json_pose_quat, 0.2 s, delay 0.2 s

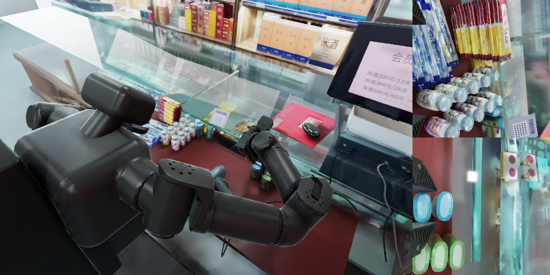R 531 -200 74, 47 0 -88, -1 -100 0, 41. L 370 342 113, 78 -22 -59, -26 -97 2, 108. Camera -178 -465 866, 59 46 -67, 62 -78 0
{"right": {"position": [0.531, -0.200, 0.074], "rotation": [0.001, 0.970, -0.003, 0.243], "gripper": 0.041}, "left": {"position": [0.370, 0.342, 0.113], "rotation": [0.068, 0.884, -0.111, 0.449], "gripper": 0.108}}

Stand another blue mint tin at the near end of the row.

{"right": {"position": [0.530, -0.200, 0.070], "rotation": [0.001, 0.970, -0.004, 0.243], "gripper": 0.055}}
